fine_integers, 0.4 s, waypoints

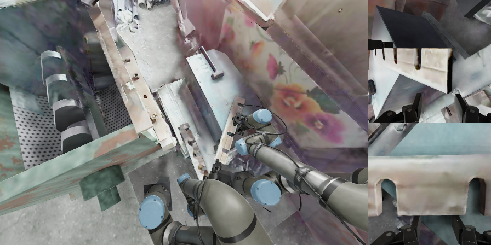R 377 -334 6, 5 -6 -100, 88 -48 7, 50. L 157 -115 21, 66 -39 -65, -58 29 -76, 52. Camera 219 144 895, 26 -9 -96, -12 -99 6
37725,-33414,613,26366,15657,184,5015,15712,-11508,2083,-13098,21754,-10304,5151

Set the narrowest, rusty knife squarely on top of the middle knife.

37884,-31392,519,26324,15629,149,4916,15696,-11504,2076,-13088,21790,-10256,5189
